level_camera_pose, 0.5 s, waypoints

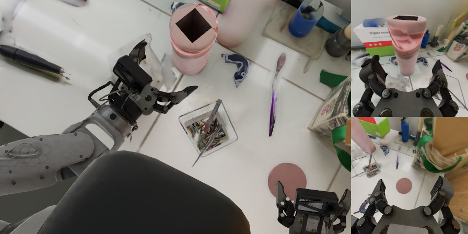R 261 1035 40, 16 44 89, 99 -7 -14, 121. L -5 1027 277, 67 7 74, 74 -4 -67, 120. Camera 1183, 0 99 16, 100 0 0
R565759260516544589599493486121 L499757319567507574574496433120

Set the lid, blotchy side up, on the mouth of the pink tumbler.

R555767256488573568593485532121 L495747307589514544546455423121
